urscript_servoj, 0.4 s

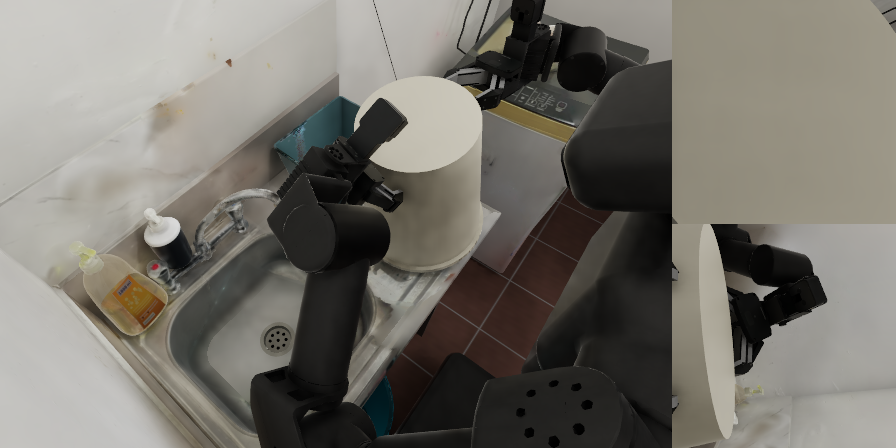R joints 23 -57 -29 -123 -68 22 61, 354 -238 485, 24 97 -1, 96 -24 -12, 70. L joints -38 23 -37 -127 -6 55 -75, 393 -52 415, 3 -80 -60, -95 15 -26, 107. Camera 142 368 933, 37 -45 -81, -78 -63 -1
servoj([0.4097, -1.0003, -0.5068, -2.1488, -1.1907, 0.3781, 1.0661]) # right
rq_move(87) # right
servoj([-0.6634, 0.3982, -0.6409, -2.2208, -0.1046, 0.9541, -1.3130]) # left
rq_move(0) # left

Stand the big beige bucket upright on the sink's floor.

servoj([0.3898, -1.0620, -0.5351, -2.1885, -1.2246, 0.4440, 1.0120]) # right
rq_move(112) # right
servoj([-0.6077, 0.3840, -0.5863, -2.2039, -0.0665, 0.8920, -1.2977]) # left
